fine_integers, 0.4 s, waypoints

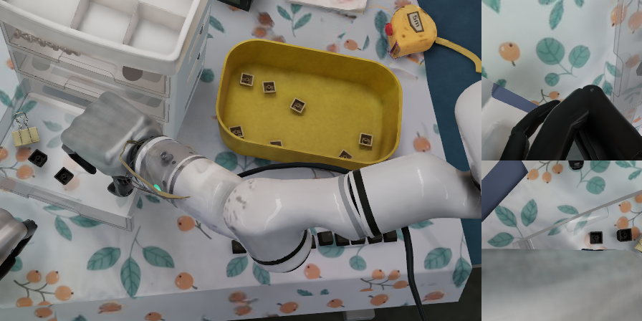R 343 62 60, -23 19 -95, 69 73 -2, 25, tips -11 98 112, -27 120 138, -27 80 81, -39 88 64, -56 85 55. L 258 165 33, 5 -36 -93, 78 -57 26, 0, tips 1 100 105, 23 106 135, 24 80 83, 37 88 66, 53 88 56. Camera 2 9 866, 41 -13 -90, -7 -99 11
34318,6156,6047,-10552,-26467,-1320,2464,-1065,9770,11249,-2705,12039,13780,-2740,7966,8104,-3949,8838,6400,-5555,8492,5478,25776,16471,3327,25091,12167,-1650,0,112,10041,10456,2307,10641,13538,2448,8042,8345,3749,8754,6627,5325,8782,5632

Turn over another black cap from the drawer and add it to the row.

36150,11272,2742,-9805,-25665,-2013,3208,-1049,9792,11201,-2702,11977,13761,-2740,7967,8103,-3949,8839,6399,-5555,8492,5478,25773,16478,3320,25094,12159,-1654,0,124,10033,10503,2309,10656,13547,2448,8042,8345,3749,8754,6627,5325,8782,5632
